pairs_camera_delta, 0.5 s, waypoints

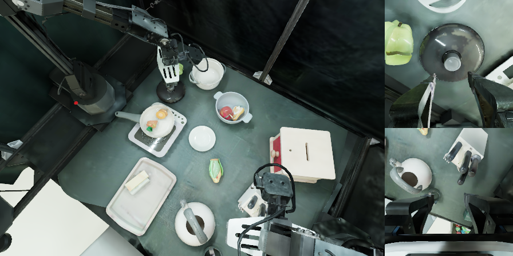R 135 232 451, 1 35 94, 99 14 -6, 47. L -89 -173 771, -2 35 94, 23 92 -33, 41. Camera 730, 0 -35 -94

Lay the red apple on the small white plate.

R: position x=+0 y=+0 z=+0 grip=-1 | L: position x=+94 y=+12 z=-60 rotation rx=-3.3 ry=-2.9 rz=+2.9 grip=+14
